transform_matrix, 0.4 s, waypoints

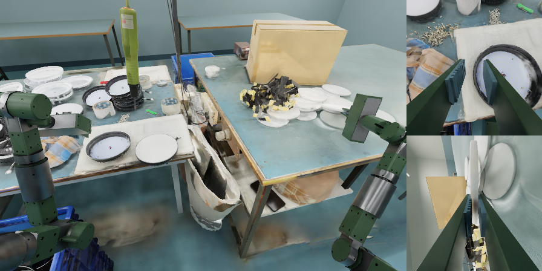R 788 -559 109, 90 -25 -35, -34 9 -94, 8. L 651 427 95, 62 3 -79, 9 -100 3, 26. Base. Head 0 40. Camera 135 1 522, 77 0 -64, 1 -100 0
right matrix: -0.264 -0.337 0.904 0.788 -0.964 0.095 -0.247 -0.559 -0.003 -0.937 -0.350 0.109; gripper: 0.008
left matrix: 0.781 0.088 0.618 0.651 0.087 -0.996 0.032 0.427 0.618 0.029 -0.785 0.095; gripper: 0.026
base: 0.000 0.000 0.000
head: 0.000 0.700

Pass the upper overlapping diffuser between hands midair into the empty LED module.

right matrix: -0.260 -0.332 0.907 0.768 -0.966 0.089 -0.244 -0.550 0.001 -0.939 -0.344 0.149; gripper: 0.000
